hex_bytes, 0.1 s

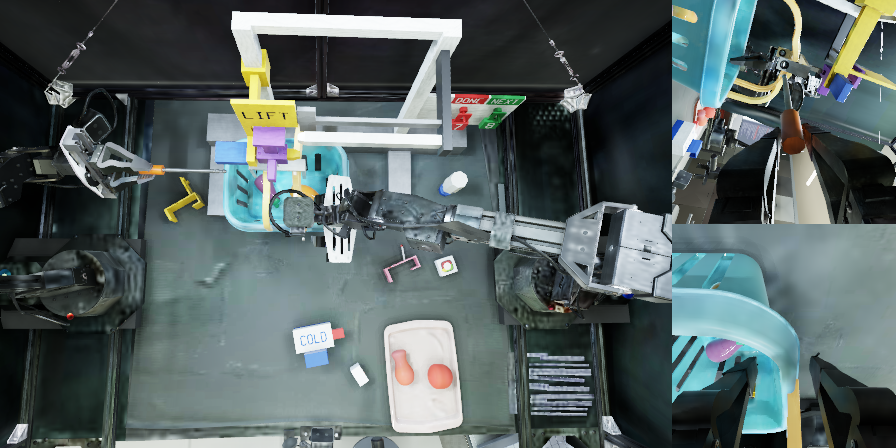R -11 774 107, -50 87 1, 0 2 -100, 41. L -311 693 191, 100 -1 -1, 0 -92 38, 16. Camera 899, 3 99 14, 100 -3 0

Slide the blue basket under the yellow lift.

8057FF7B78008008004FC8077F28307FD7FF7F5FFF
